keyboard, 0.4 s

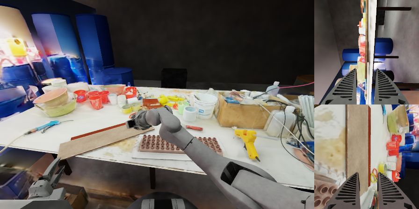R -149 461 653, -46 57 67, -28 -82 51, 52. L -524 583 454, -17 1 99, 0 100 -1, 53. Base. Camera 592, -1 46 89, 100 1 0

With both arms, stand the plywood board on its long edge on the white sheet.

R> x1 L> a11 r2 w20 i1
